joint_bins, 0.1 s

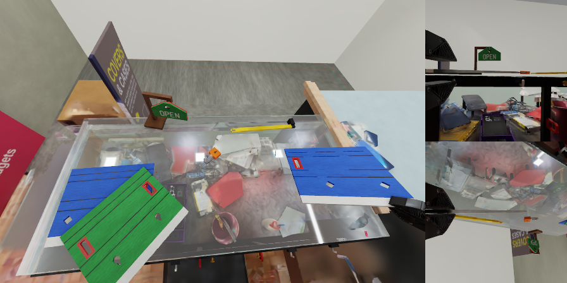R joints -37 -130 98 -114 43 -31 -57, 180 -429 309, 72 57 -40, 36 19 91, 5. L joints 74 44 -27 -112 -68 31 72, 44 221 179, 97 -24 -1, 0 0 -100, 29. Camera 164 26 656, 50 -10 -86, -8 -99 7

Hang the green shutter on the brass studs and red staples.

128 128 128 128 128 128 128 0 127 128 128 126 127 129 126 68
